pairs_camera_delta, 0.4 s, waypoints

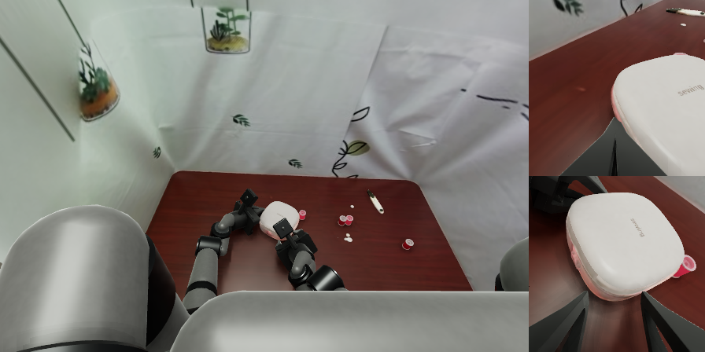R 72 194 738, -23 -18 96, 84 -54 10, 47. L -3 121 818, 76 -16 63, 59 59 -56, 0. Base. Camera 697, 0 -69 -72

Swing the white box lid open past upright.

R: position x=+0 y=-5 z=-1 rotation rx=+0.1 ry=+0.1 rz=-1.1 grip=+1 | L: position x=-1 y=+1 z=+1 rotation rx=-0.3 ry=+0.1 rz=-0.2 | base forward=+0 left=+0 turn_left=+0.0
